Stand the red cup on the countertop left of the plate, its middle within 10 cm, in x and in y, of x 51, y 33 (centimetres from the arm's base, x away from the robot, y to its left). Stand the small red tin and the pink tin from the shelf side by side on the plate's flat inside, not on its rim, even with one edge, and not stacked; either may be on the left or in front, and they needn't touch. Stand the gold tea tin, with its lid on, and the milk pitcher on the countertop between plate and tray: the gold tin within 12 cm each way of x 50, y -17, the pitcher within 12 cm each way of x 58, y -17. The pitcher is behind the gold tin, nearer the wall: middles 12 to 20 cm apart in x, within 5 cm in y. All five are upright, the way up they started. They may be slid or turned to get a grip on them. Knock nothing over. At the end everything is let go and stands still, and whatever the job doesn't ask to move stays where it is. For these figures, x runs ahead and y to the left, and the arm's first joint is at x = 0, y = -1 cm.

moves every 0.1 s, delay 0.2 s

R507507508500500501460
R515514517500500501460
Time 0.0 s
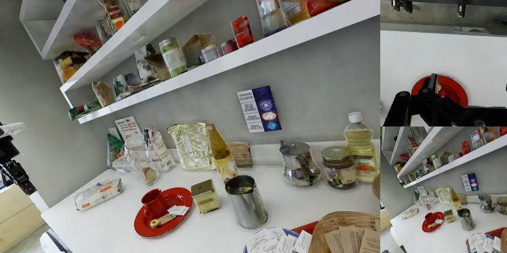C515 R356539367511599498421511560086e306450259

R527525531500499502460
R537533540500499502470
R545538547499498503479
R548540552499498504489
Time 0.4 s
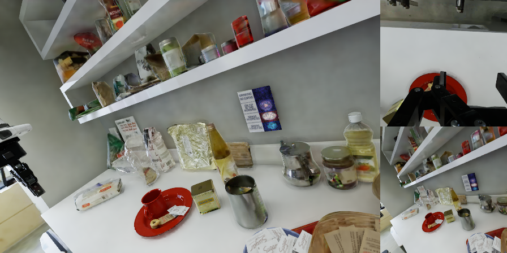C515 R359542372511599499421509561061e308447265

R550542556499497505500
R550542558499497505500
R551544559499497505500
R552544560499497504500
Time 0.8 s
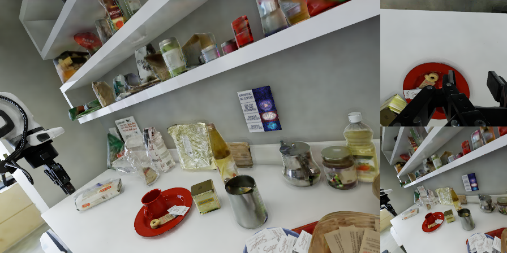C515 R369552382509600500421508561044e318440282

R553546561499497504500
R554547563500497504500
R553546561500497504500
R552545560501498504500
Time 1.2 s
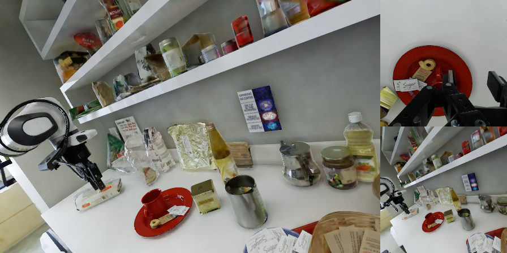C515 R384566399505600499419505559045e338440307

R546539553501498503500
R542534548501497503500
R534526538501497502500
R529519532500497501500
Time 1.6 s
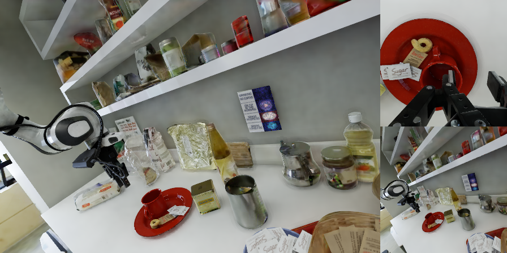C515 R396578413501600499419501559045e354447324

R521511521
R515504512
R510500505
R507497501
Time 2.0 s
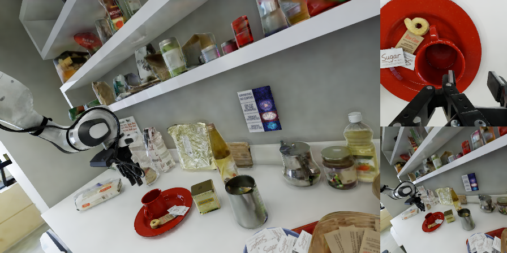C515 R402584422499600500419499558045e362453332

R506496499
R506496499
R505497499
R504498499
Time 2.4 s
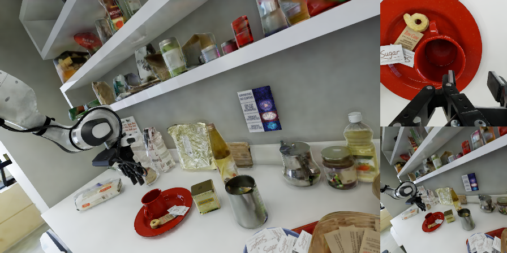C515 R403585423499600500418499558045e363455333

R502500499
hold
hold
hold
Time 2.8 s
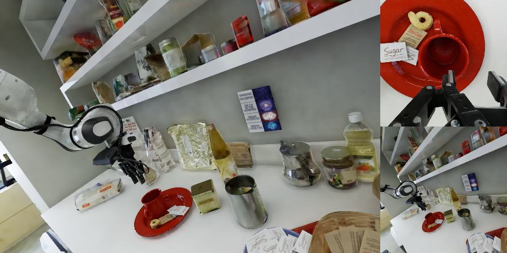C515 R405584423500600500418500557045e363455333

hold
R497514499
R495528498
R495542499
R496551500
R497548501
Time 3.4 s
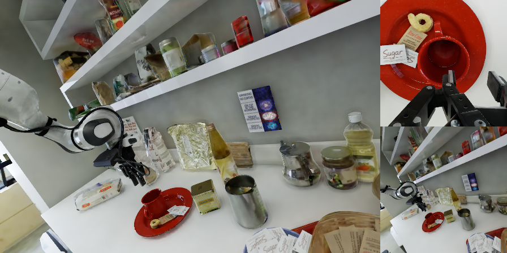C515 R404588422499600498417500556045e364456334

R499541502502502499500
R499530503503503499500
R500521505503503498500
R500511505502503498500
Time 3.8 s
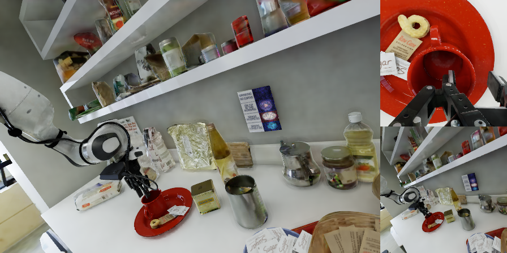C515 R403602421498600498416500554045e368461339

R500505505502503498500
R500501506502504498500
R501499506502504498500
R501499505502504498460
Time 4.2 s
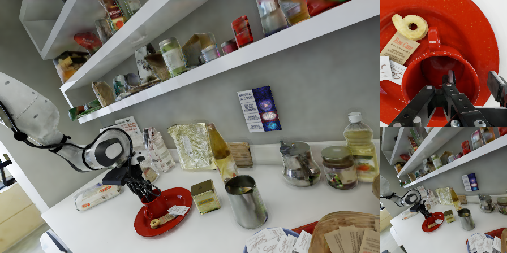C515 R403606421498600498416500554045e369464341

R501500505502503499460
R500500503502503499460
R499500502501502499468
R499501500500501500477
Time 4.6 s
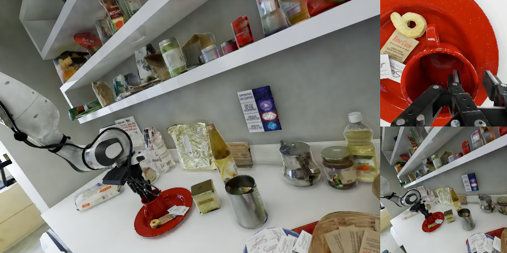C515 R403606422499600499417500556028e369464341

R499501499500500500486
R498501499500500500490
R498501499500500500490
R498501499500500500490
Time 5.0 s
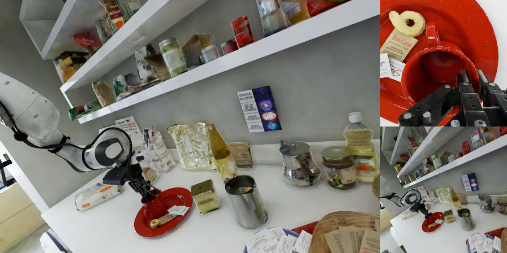C515 R404605423500600500418500557011e368464341

R498501499
R498501499
R498501499
R498501499
R498501499
R498501498
R498501498
R498501498
R498501499
R498501498
R498501498
R498501498
R498487498
R498473498
R496459500
R492448501
R481449506
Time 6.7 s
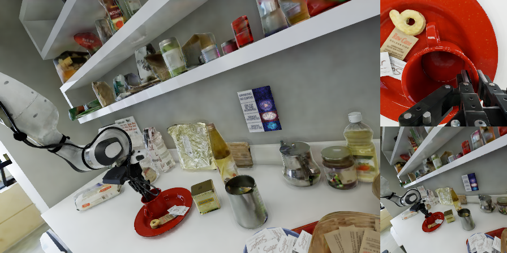C515 R404604423501600500418501557011e368463341

R471456510
R453470521
R440482529499500503490
R429489539499501503490
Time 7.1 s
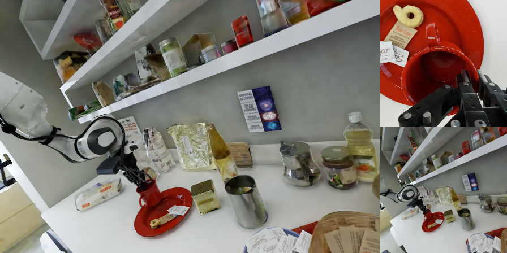C515 R402594426502600501417501556011e364459338

R425492545498501503490
R429494547498501503490
R435497547
R448503541
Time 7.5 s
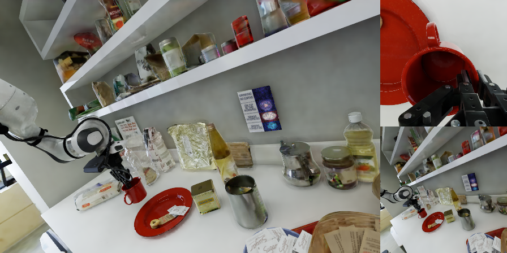C515 R380591438502600501417501556011e357459342

R458508535
R474516525
R486522517
R496525510
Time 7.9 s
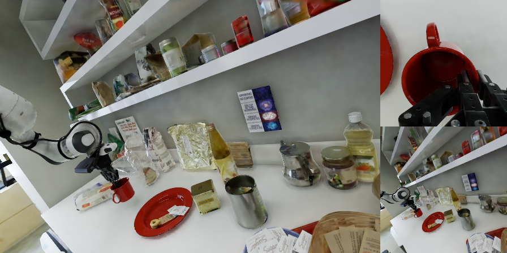C515 R362592449500600502417499556011e353463348

R502526507
R504522506
R504518506
R504513506
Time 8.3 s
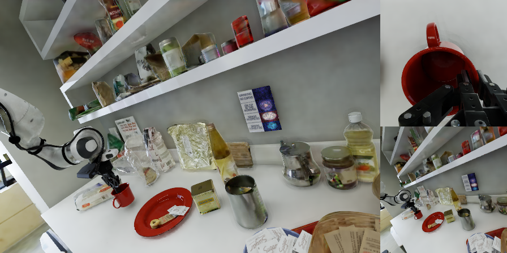C515 R359600451499600500418500557011e353468353

R503509507
R503505507
R502504506
R502502505
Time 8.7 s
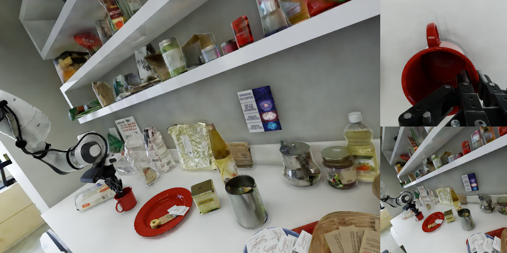C515 R359606451499600499418500557011e354471356

R502502504
R502502504
R502502504
R502502504
R502502504
R502502503
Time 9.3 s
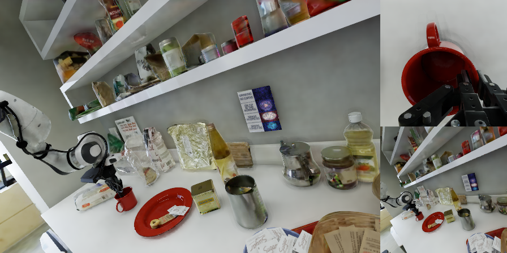C515 R360606452500600500418500557011e354472356

R501502501
R500502500
R500502499
R500502499
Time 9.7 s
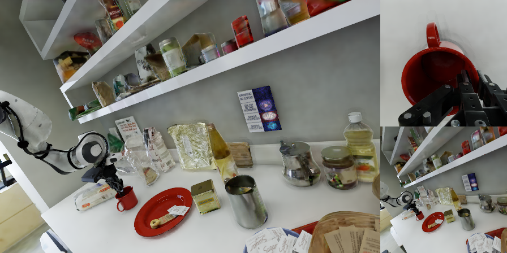C515 R360606453500600500418500557011e354472356

R500502499500500500528
R500502499500500500528
R500502499500500500527
R500499500500500500518
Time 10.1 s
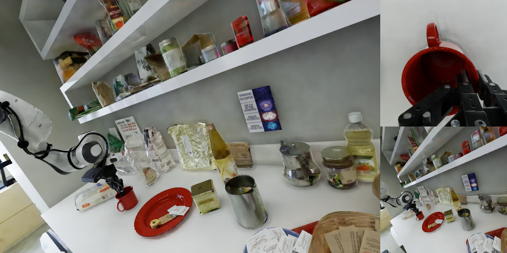C515 R360606453500600500418500557016e354472357

R500495501500499499510
R500494501
R500494500
R500496498
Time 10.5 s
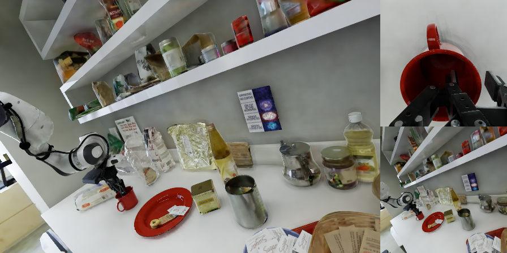C515 R360608453500600500418500557039e354473357

R501496497
R501497496
R501497496
R500497496
R500483496
R499470496
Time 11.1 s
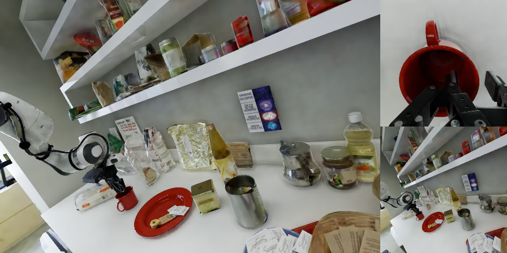C515 R360607454500600500418500557039e354473357

R505458493501500500500
R509450490
R524450480504500499534
R537452471505500499534
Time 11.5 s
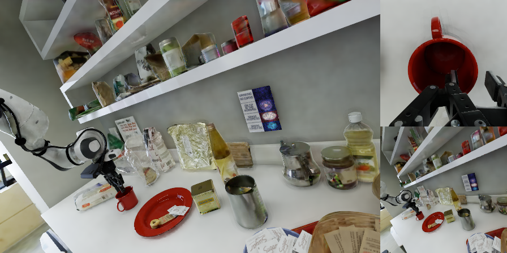C515 R362600454502600501418501557039e353469354

R551453462507499498531
R560452457509499497523
R563451456511498496514
R562450456512498496505
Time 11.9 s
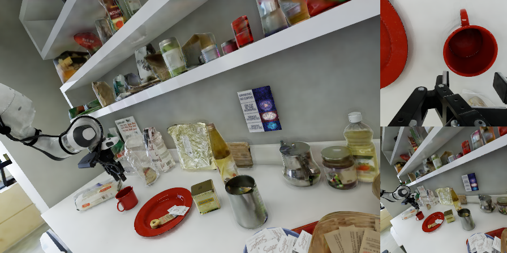C515 R374585448507600505418503558063e353459344

R560449457512498495500
R559449458512497495500
R559449459512497495500
R559450460513497495500
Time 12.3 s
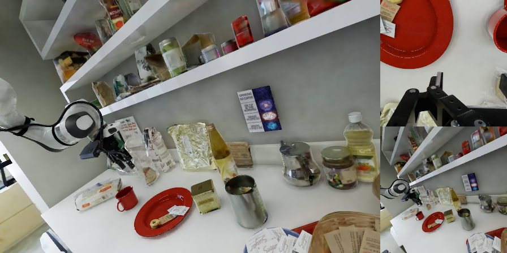C515 R396569437513598514419502558073e353450330

R561450461513497494500
R562450462513497494500
R562450463512497493500
R563450464512497493500
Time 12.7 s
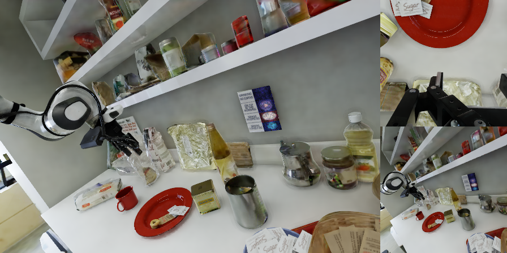C515 R413556427518595524418501558073e351444319

R563450465512498492500
R564451466512498492500
R565451466512498492500
R567451467512497492500
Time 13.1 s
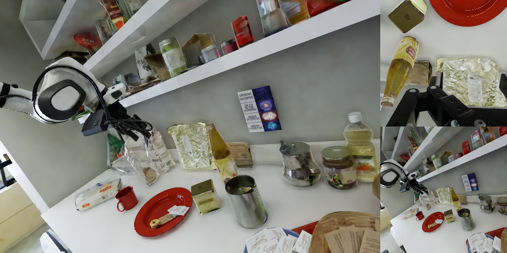C515 R433540416524591534418500558073e347441310

R569449469512497491500
R572449470511497491500
R572449471511497491500
R572450472511497492500
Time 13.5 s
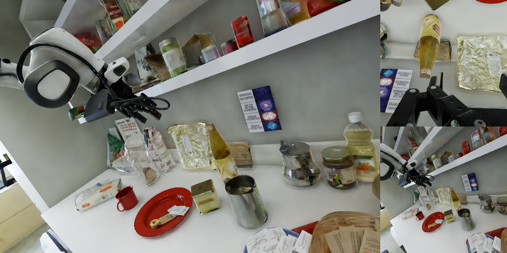C515 R455523402531583546418499558073e346440304

R573450473510497492500
R575451473510497492500
R578453475510497492500
R581456476509497492500
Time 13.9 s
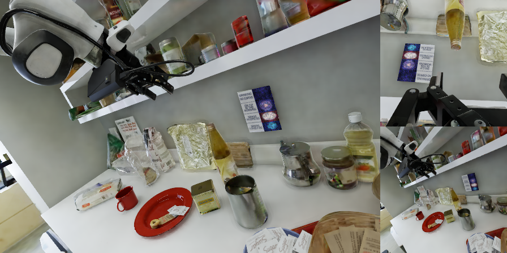C515 R474507391537575554418499557073e348440302

R585458477509497493500
R587459478508497493500
R588462481507498494500
R587465483506498494500
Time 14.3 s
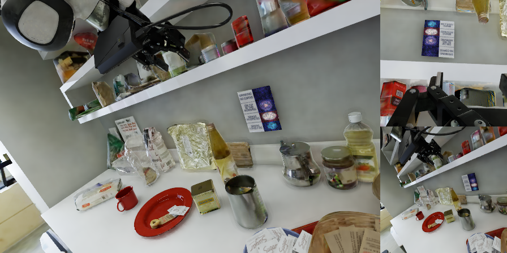C515 R493491380541567561418499557073e355442303

R580471488505498495500
R574476491504497495500
R562483495503497496500
R553487498503497496500
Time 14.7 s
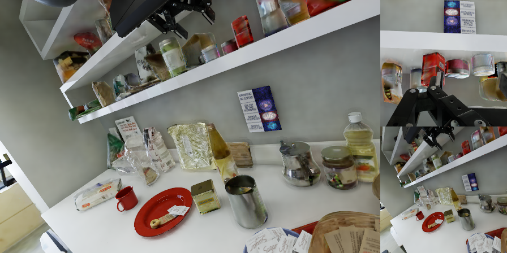C515 R512479372544562565418499557073e368447305

R539494501503498497500
R528499504503498498500
R520502505502498498500
R515503504
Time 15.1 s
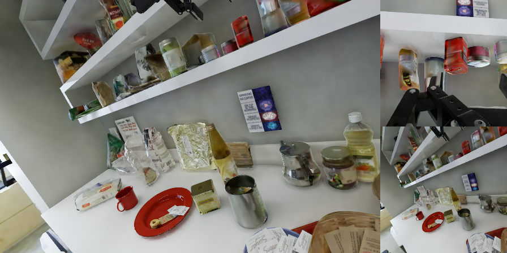C515 R523474370545561566417500556073e377453307

R513504503
R512504502
R511505501
R508504501
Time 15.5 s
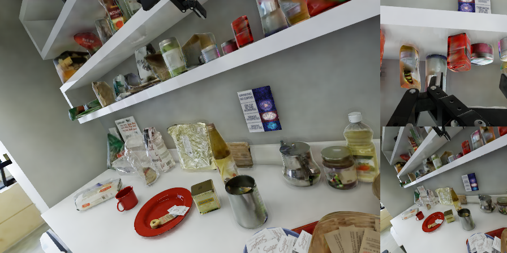C515 R525474371545560566417500556073e380455308

R504502501
hold
R498498501
R497498501
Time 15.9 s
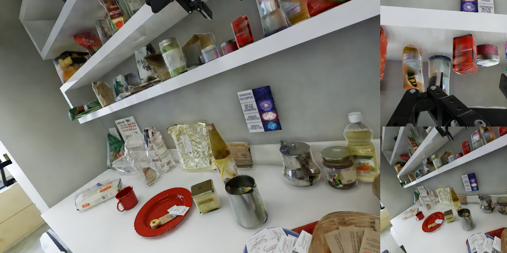C515 R528475370545559567417500555073e383457308

R497499500
R497500499
R497500499
R497500499
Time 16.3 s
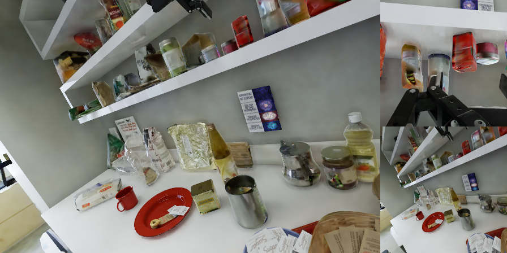C515 R528475371545559568416501555073e383457308

R497500499
R497500499
R497500499
R497500499
R498501499
R498501499
R498502499
R499501499
R499501500
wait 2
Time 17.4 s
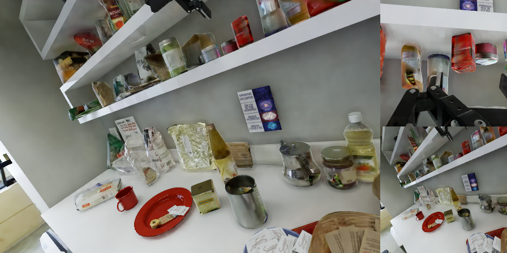C515 R528475371544559568416500555073e383457308

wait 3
R500500503500507500500
R499501506500514500500
R497501511500523500500
R493502514500529501500
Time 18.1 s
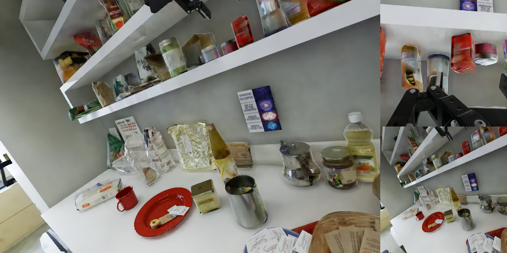C515 R528475371546559567417500556073e382456308

R490502515501532501500
R489501513501533500500
R490501509502533500500
R492501508502533500500
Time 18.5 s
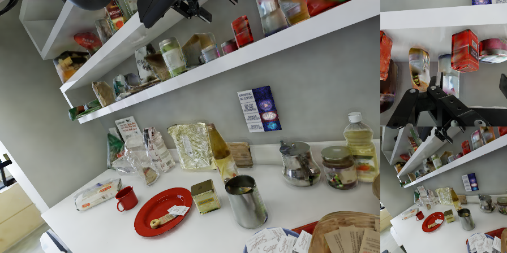C515 R527475376561559553434501575073e375452312

R495501508503532499500
R499500509503531498500
R507503511503528498500
R517506514503525497500
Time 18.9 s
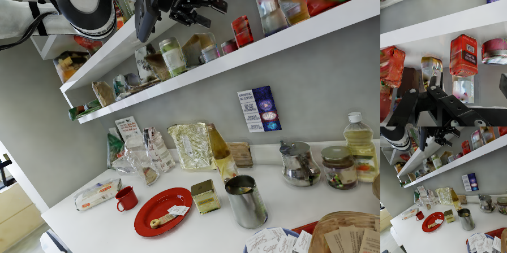C515 R524477379574560531460502592073e369451318

R527511514502518496500
R535512514500512496500
R538510514499508496500
R538507514499505496500
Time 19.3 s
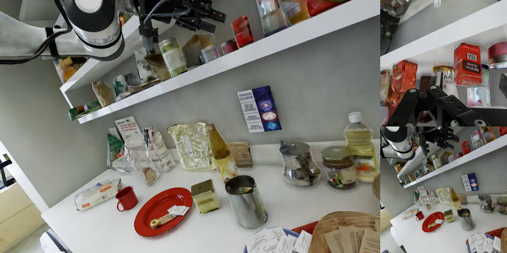C515 R525482380578560517480499598073e368453324

R534504514500504496500
R530503516501502497500
R522499517502501497500
R515496517502501498500
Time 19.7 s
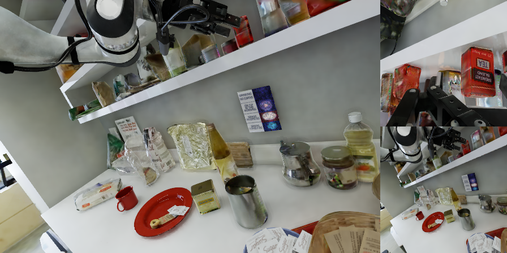C515 R533487380579560512484501599073e374458328

R510494517
R507493516
R506493516
R506494515
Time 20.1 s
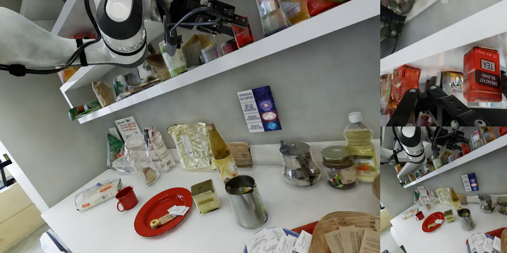C515 R537488380580559511485501599073e377462330

R506494514
R505493511
R503492507501500498460
R501492503500500498460
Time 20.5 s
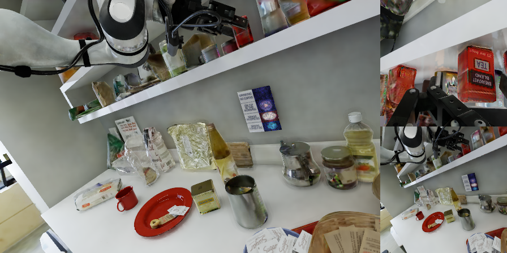C515 R537489383580559512485500599073e379463331

R500494500500500499460
R499497498500500500460
R499499497500500500460
R498501498500500500460
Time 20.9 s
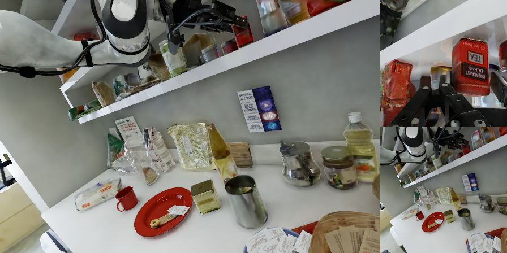C515 R538487385581557512485500599051e380465332

R498501499500500500462
R498501500500500500463
R498501500500500500463
R498501500
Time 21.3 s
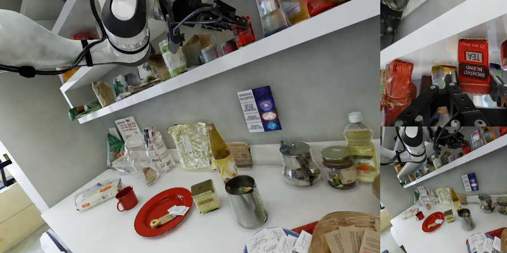C515 R539486384581557512485500599038e380465331

R498501500
R498501500
R498501500
R498501500
R498501500
R498501499
R498501499
R498501499
R498501499
R499501499
R499501499
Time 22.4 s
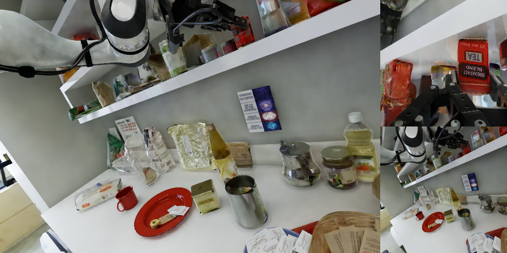C515 R538486385581557512485500599038e379465332

hold
hold
hold
R497493496
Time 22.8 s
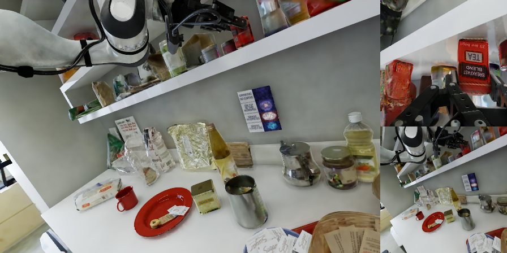C515 R538486384581557512485500599038e379464331

R493485493
R479483482
R467481473
R453482466
R444485463
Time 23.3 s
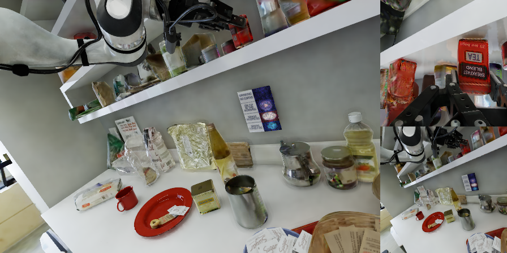C515 R536485382581557511486501599038e376461330

R440496470502498501490
R439505480503498502490
R439519499504497501490
R441529514504497501490
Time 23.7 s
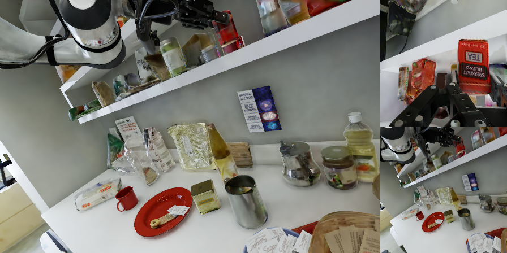C515 R523482371582557508488503599038e364450323

R442539528504498500490
R442544536504498500490
R444544539504499499490
R446543539504499498490
